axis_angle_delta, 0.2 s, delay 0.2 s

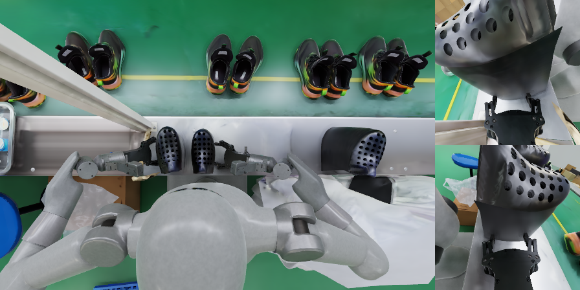R 193 -40 38, 20 89 -41, 95 -7 31, 70. L 207 180 37, 22 -83 -52, -94 -5 -33, 70. Camera 173 -11 989, 6 -3 -100, -1 -100 3

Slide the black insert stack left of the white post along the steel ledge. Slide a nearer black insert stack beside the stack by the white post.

right position: 0.9 1.7 0.3; rotation: -0.05 -0.33 0.94 2.1
left position: 0.1 -0.2 0.0; rotation: -0.85 -0.20 -0.49 0.6
